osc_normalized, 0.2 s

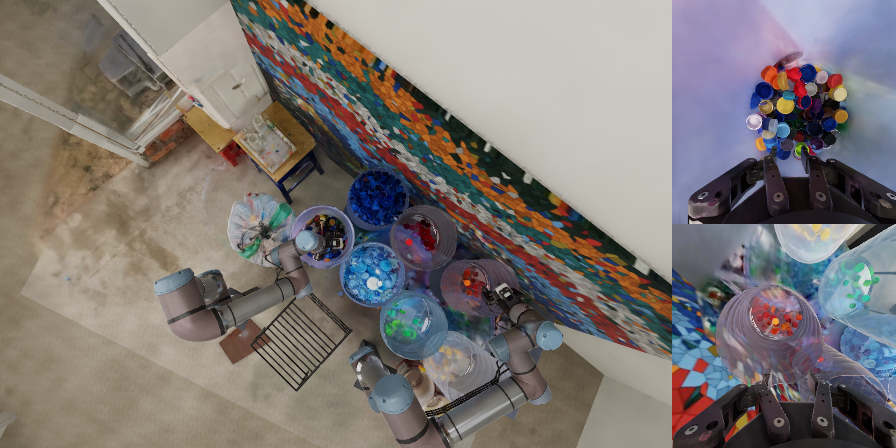R 611 -553 357, 31 23 -93, -54 84 3, 59. L 475 98 146, 3 -26 -97, 100 -1 3, 40. Camera 476 56 1569, 8 4 -100, 43 -90 0

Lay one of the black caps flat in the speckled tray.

[-0.003, 0.022, 0.001, 0.000, -0.008, 0.019, -0.33, -0.001, -0.002, -0.025, -0.016, 0.003, 0.031, 0.08]
